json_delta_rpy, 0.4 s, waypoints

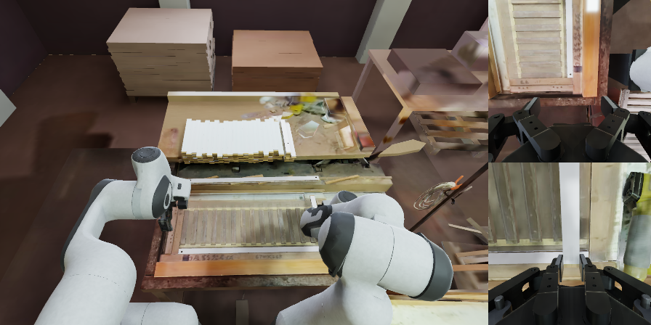R 337 -379 76, -2 -1 -100, 0 -100 1, 21. L 328 225 315, -2 0 -100, -100 0 2, 85. Camera -87 0 1126, 63 -3 -78, -3 -100 2

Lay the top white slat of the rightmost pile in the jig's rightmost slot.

{"right": {"position": {"x": 2.0, "y": -0.1, "z": -30.0}, "rotation": {"roll": 0.2, "pitch": 0.4, "yaw": 0.0}, "grip": 0.12}}
